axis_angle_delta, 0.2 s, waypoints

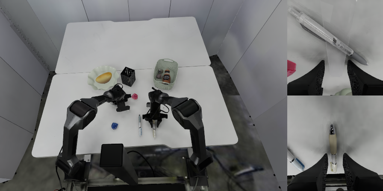R 236 -112 18, -39 0 -92, 0 -100 0, 26. L 411 106 16, 31 10 -95, -25 97 2, 42. Camera -124 -49 963, 52 0 -86, -2 -100 -1

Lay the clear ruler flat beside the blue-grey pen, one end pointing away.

right position: 0.0 0.0 0.0; gripper: 2.7
left position: 0.2 0.1 0.0; rotation: -0.22 -0.95 0.24 0.5; gripper: 3.1
